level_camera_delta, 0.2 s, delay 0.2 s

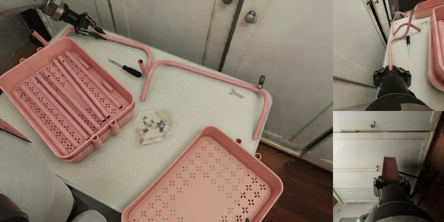R 219 796 61, 12 1 99, -1 100 -1, 74. L -257 816 776, 74 67 -4, -31 29 -90, 16. Camera 833, 0 89 46, 100 0 0

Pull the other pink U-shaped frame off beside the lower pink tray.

R502501498500501500519 L500500500500500500514
